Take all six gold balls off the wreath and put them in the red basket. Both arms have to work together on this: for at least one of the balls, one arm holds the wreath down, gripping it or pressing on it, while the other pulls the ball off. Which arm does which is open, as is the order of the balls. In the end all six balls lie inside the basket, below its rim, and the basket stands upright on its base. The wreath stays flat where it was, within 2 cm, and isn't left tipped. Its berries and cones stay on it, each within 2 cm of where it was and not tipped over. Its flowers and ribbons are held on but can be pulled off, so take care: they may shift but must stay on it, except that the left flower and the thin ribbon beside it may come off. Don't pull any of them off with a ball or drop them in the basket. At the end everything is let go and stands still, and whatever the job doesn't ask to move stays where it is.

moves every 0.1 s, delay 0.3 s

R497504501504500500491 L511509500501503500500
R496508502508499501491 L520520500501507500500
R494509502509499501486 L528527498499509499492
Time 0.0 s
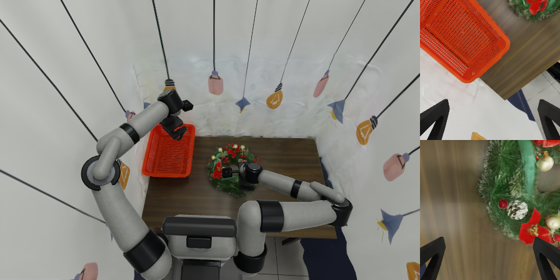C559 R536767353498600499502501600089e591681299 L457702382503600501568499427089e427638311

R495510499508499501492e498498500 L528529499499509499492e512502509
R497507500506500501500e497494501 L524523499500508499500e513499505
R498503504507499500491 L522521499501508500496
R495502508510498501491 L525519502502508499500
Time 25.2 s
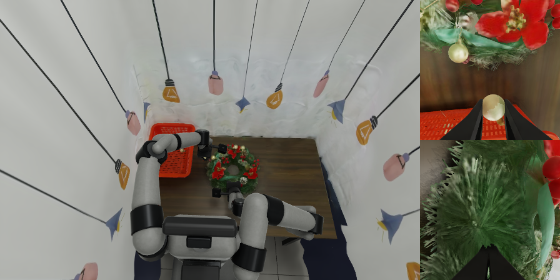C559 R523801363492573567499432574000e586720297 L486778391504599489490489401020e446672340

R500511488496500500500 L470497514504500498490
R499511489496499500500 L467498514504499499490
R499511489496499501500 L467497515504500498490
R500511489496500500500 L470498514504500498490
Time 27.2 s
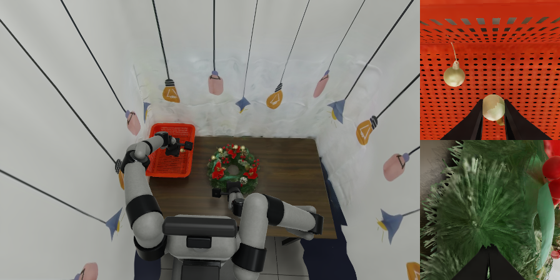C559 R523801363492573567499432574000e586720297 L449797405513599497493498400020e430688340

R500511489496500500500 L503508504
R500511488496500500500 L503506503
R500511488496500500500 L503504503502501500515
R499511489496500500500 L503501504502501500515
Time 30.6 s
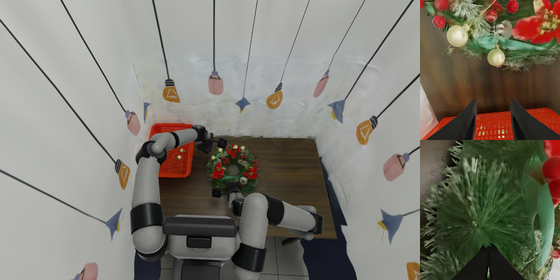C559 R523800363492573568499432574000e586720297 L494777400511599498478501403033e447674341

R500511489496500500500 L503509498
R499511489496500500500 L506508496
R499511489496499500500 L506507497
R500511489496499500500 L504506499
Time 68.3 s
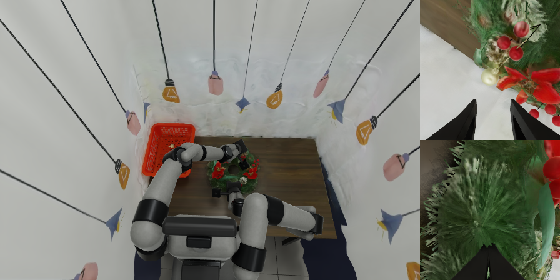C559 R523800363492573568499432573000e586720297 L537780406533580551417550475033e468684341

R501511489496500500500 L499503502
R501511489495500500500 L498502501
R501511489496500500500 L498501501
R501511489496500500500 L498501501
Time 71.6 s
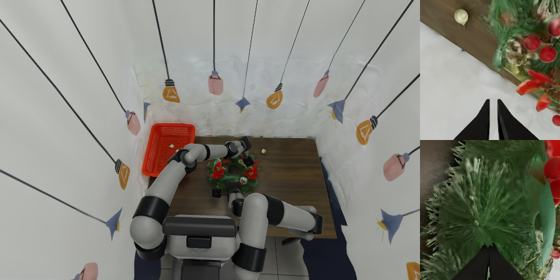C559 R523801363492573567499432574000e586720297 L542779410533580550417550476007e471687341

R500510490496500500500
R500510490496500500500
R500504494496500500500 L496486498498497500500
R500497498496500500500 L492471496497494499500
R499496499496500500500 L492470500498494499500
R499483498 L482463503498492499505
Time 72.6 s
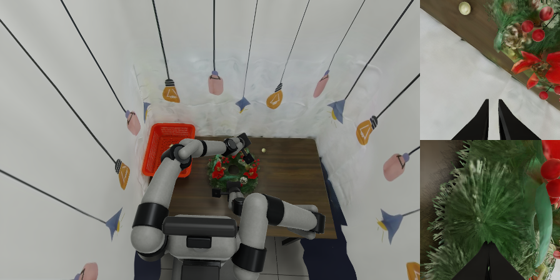C559 R523796360491577563499437578000e588714296 L536765407527584547420547463011e465674339

R523472521496507507500 L464471504497490499500
R522480519495506506500e504463501 L471474502497491499500
R513486512497503504500e500470504 L484482500498495498500
R516486522500504504506 L483481501498495498505
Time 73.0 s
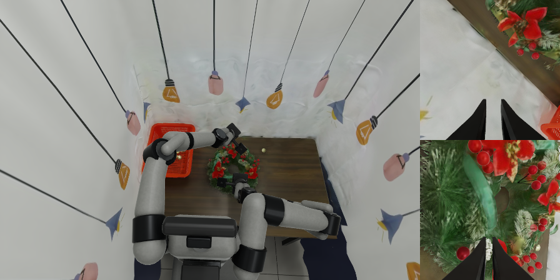C559 R531782365490582556516446583007e593701295 L519750410520586547428545448014e455661336

R521492526497506506506 L477479500496493498505
R529494529495507506500 L472473501496491498500
R518494519498504504500 L482480502499494499500
R515495519498504504506 L483482500498495499500
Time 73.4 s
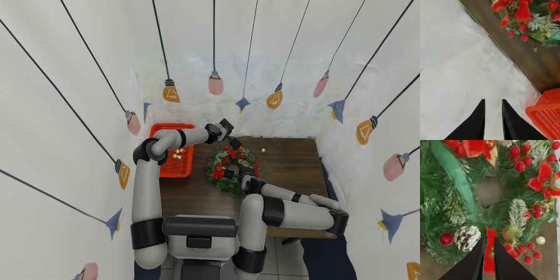C559 R538779370487586550527455585012e594693295 L511744410517588544433543440019e450655333

R518496524496506506506e498491506 L480481497496494498500
R527495531496507506500e497492507 L472474500496492498500
R514489525500503505500 L481480503498495498500
R509494519498503506505 L484481501498495498506
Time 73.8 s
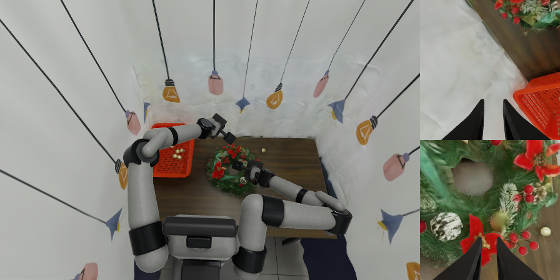C559 R549780377485589544537464585017e594690295 L502737410513590542439541433019e445650329

R515496523496505507505 L481479498497494498506
R525495531496507507500 L474473500497492498500
R513496520498504505500 L482479502499495498500
R509496519498504505506 L484481500498495498500
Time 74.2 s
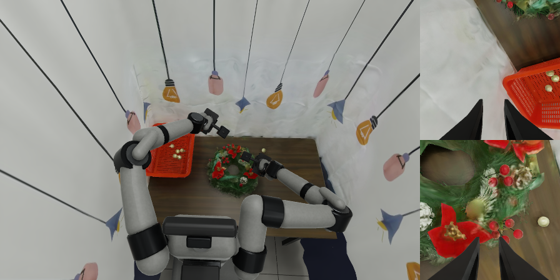C559 R557779384481590540546472584022e594689297 L492729411510591540445538426024e440647325

R513496524496505508506 L480479499496494498500
R523494531496507508500 L474473501497492498500
R513495520498504505500 L481479503499494498500
R508499518497503505505 L483480501498495498506
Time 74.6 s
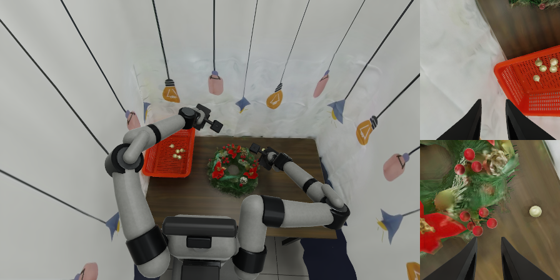C559 R565779392477591535555482582027e593691300 L484722411507593536451535420024e437644321

R511500525496504507505 L480478499497494498506
R521499532496507507500 L474472502498492497500
R511498521498504505500 L481479503499494498500
R501504516499501503500 L483481501498495498500
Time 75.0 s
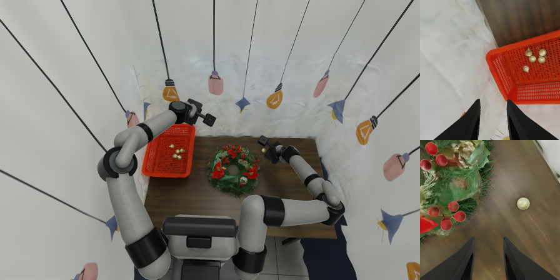C559 R574780399472591531563493577031e591695304 L475715411505594533459532415029e434642318

R499510518500500503500 L481479499497494498500
R503513522500501503500 L475473501498493497500
R500508515 L481479502499495498500
R493511510 L486483501499496498505
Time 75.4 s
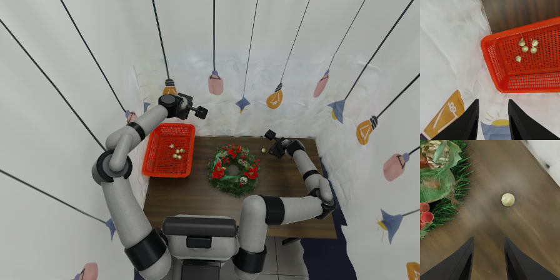C559 R579783405469591529568500574031e588700310 L466708412503596529467528410029e431640315

R491514511 L488485500498496498505
R493516510 L488483500498496498500
R493513508 L488484501499496498500
R493508508 L496491500
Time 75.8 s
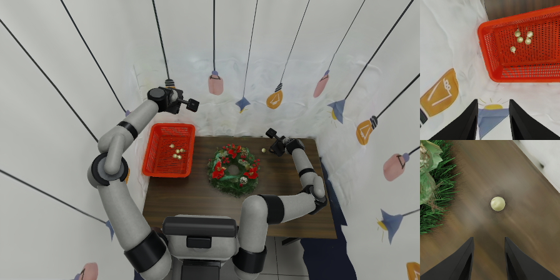C559 R580788409468590528568501573031e585706314 L457701412501596527474526407033e430639313

R494506508 L502496500
R494505507 L503497500
R495504505 L503497500
R495503505 L503497500
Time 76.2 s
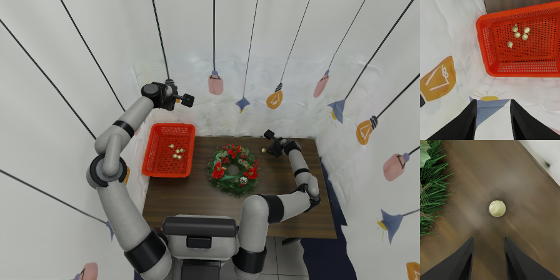C559 R579794410467590528568502573031e582709317 L453698413501597526478525406033e429639312

R496502506 L503497500
R496502506 L502498500
R496502506 L501498500
R496501506
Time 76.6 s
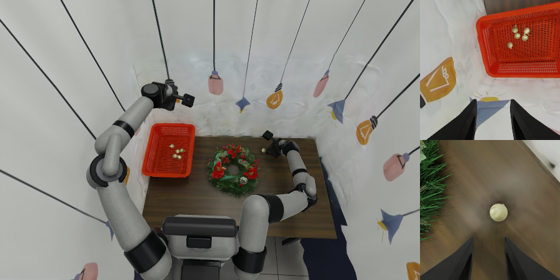C559 R578796411467590528568502573031e580711318 L454698413502597526478525406033e429639312

R497499506
R497497505
R497496505
R498496504
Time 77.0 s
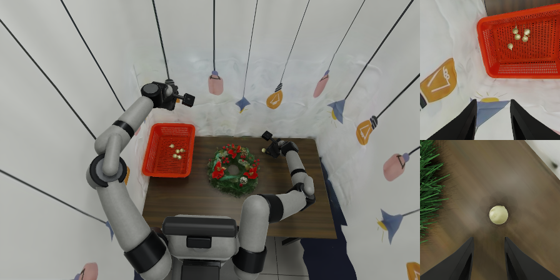C559 R578798411467590528568502573031e579712318 L454697413502597526478526406033e429639312

R498497504
R498497504
R499497503
R499498503
hold
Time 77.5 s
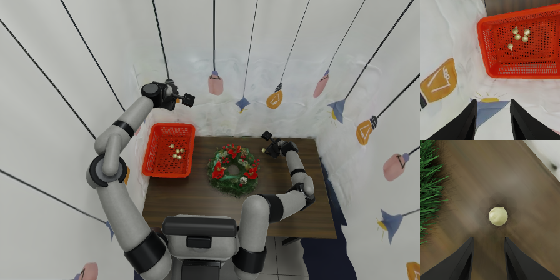C559 R577798411467590528568502574031e579712319 L454697413502597526478526406033e429639312

hold
hold
hold
hold
R499506506500501500509
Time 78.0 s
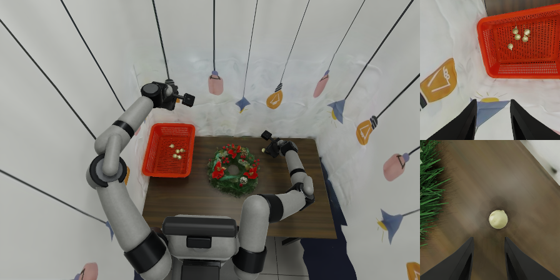C559 R577798412467590529567501574031e578713320 L454697413502597526478526406033e429639312

R498513513500501500509
R491516513500500500506
R485515511
R487513509
R491512506
R493506503499499501476
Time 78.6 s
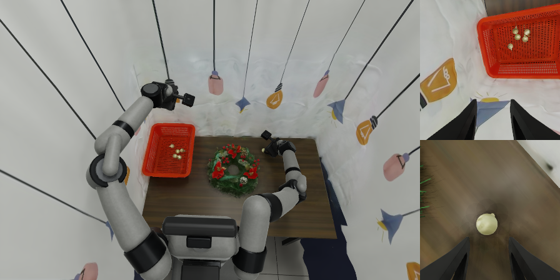C559 R577804416469590530568500573040e572716324 L454697413502597526478526406033e429639312

R494501502500499501476
R497498502500499501480
R499499501500500501480
R499499500500500500480
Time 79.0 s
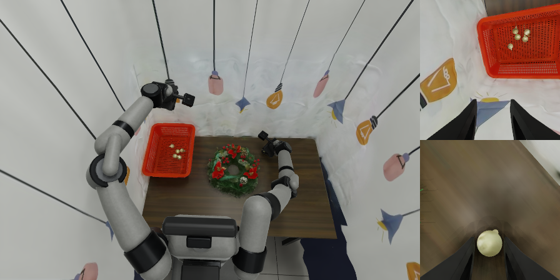C559 R575807418468590529568501573029e567718328 L454697413502597526478526406033e429639312

hold
R500493500
R503490499
R508477498
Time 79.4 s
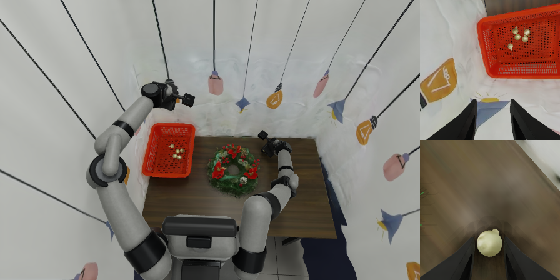C559 R574807419467590530568501574029e568718327 L454697413502597526478526406033e429639312

R511466496
R512456497
R513451498
R509453498
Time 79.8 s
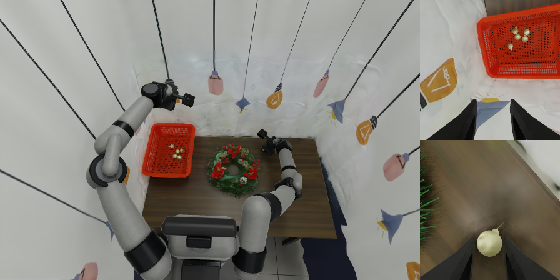C559 R573799418465589529567502575029e573714324 L454697413502597526478526406033e429639312

R507457498
R506477497
R504494497
R500504495
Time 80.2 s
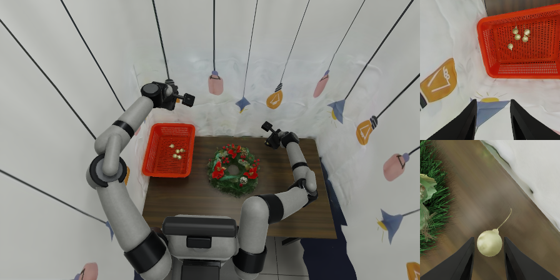C559 R576780418467589531567499574029e580705320 L454697413502597526478526406033e429639312

R499506494
R499505495
R500504496
R500502498
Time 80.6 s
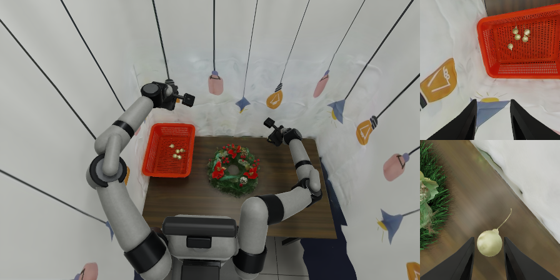C559 R577777418468589532567498574029e582702319 L454697413502597526478526406033e429639312

hold
hold
hold
R486500496500498499490
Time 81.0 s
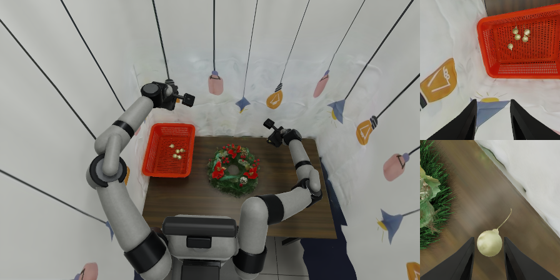C559 R577778417468590531568499574029e582702319 L454697413502597526478526406033e429639312

R471499493501496498490
R464498495502495498490
R465497496502495498490
R467497495502496497490
R479496498502497498490
R479494500502497498490
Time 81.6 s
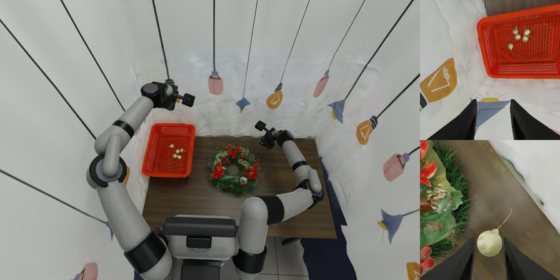C559 R563778414467590528562499578029e583702318 L454697413502597526478526406033e429639312

R475494499502497497490
R463493497503495497490
R472493501503496499490
R473494501503497499490
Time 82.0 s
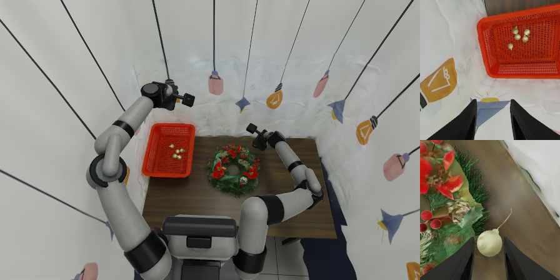C559 R554779411469592526559497581029e582702318 L454697413502597526478526406033e429639312

R471494499502497497490
R463494496502495497490
R470493501503495499490
R473492502503496499490
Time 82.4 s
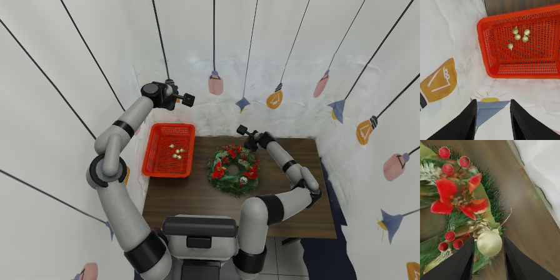C559 R543779409471592525555494583029e581703319 L454697413502597526478526406033e429639312

R470494499503496498490
R464494498503495497490
R470493501503496499490
R473492502504496498490
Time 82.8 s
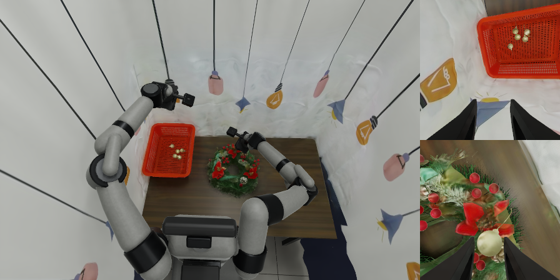C559 R531778407471593524550493586029e578703322 L454697413502597526478526406033e429639312

R471493500504496497490
R462494497503495497490
R469493500503496499490
R472492502503496499490
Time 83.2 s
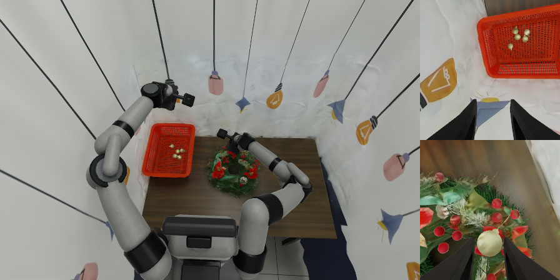C559 R519778405472593524545491589029e574705325 L454697413502597526478526406033e429639312

R471493501503496497490
R463494498503495497490
R471494500503496499490
R475494502504497498490
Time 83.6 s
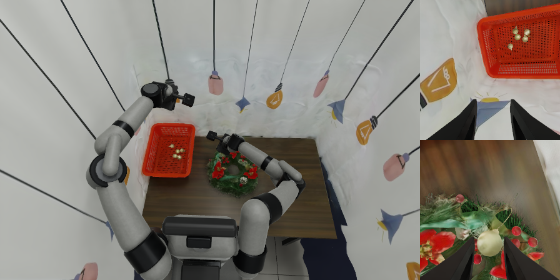C559 R507777403473594522539490591029e569707328 L454697413502597526478526406033e429639312

R473495502504497496490
R463495498503495497490
R471493500503496499490
R475493502503497499490
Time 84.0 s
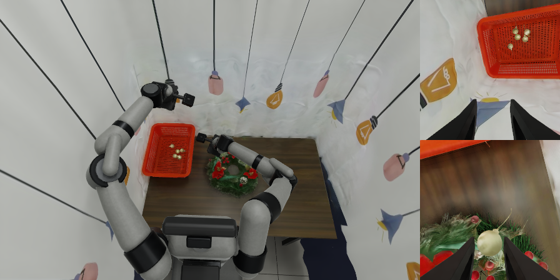C559 R495777401474594522534488593029e563708332 L454697413502597526478526406033e429639312

R473495501503497497490
R463495498503495497490
R470493500504495499490
R473493501504496498490
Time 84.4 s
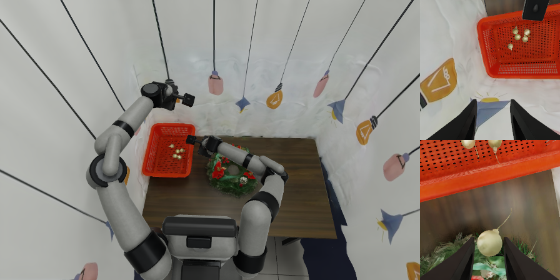C559 R484777399475595521529487595029e555709336 L454697413502597526478526406033e429639312

R472495500503497497490
R462494497503495498490
R470492500503496499490
R473496500503496498490
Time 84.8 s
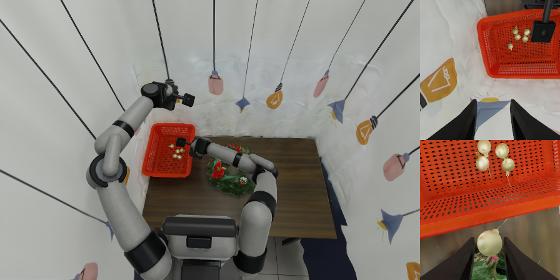C559 R472776397477595520523485596029e546709339 L454697413502597526478526406033e429639312

R471501500503496497490
R463503496502495498490
R470497496502496500490
R477508498502498500490
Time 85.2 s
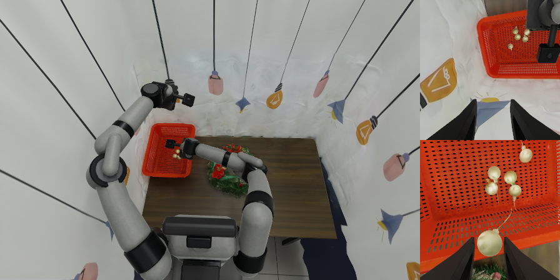C559 R461777396479595521517482597029e536708341 L454697413502597526478526406033e429639312

R481522501502499499490
R483526499
R483523498
R489521502502498502490
